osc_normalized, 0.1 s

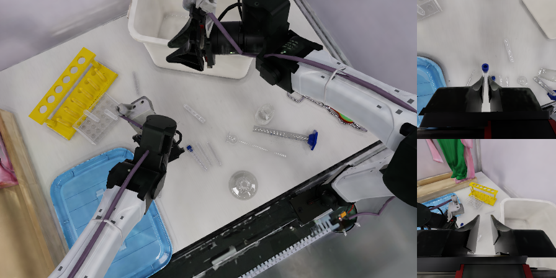R 434 -95 252, 53 84 -13, 85 -53 0, 27. L 314 1 58, 54 -25 -80, -7 -97 25, 10. Camera 141 -27 741, 19 -9 -98, -47 -88 -1

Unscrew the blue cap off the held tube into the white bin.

[-0.062, 0.028, -0.023, 0.002, 0.008, -0.002, 0.30, -0.012, 0.011, 0.013, -0.006, -0.057, -0.040, 1.00]
